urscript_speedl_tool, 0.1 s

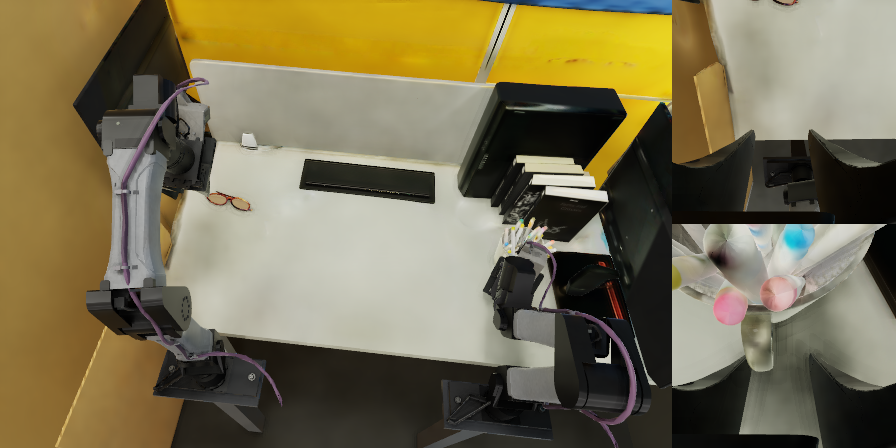R 456 934 434, 45 55 70, 86 -5 -51, 52. L -260 640 496, 5 88 47, 99 1 -13, 48. Camera 957, 2 84 55, 100 -3 0

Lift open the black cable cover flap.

speedl(in_tool([0.000, 0.000, 0.000, 0.00, 0.00, 0.00]), a=5) # right
rq_move(98) # right
speedl(in_tool([0.000, 0.000, 0.000, 0.00, 0.00, 0.00]), a=5) # left
rq_move(114) # left
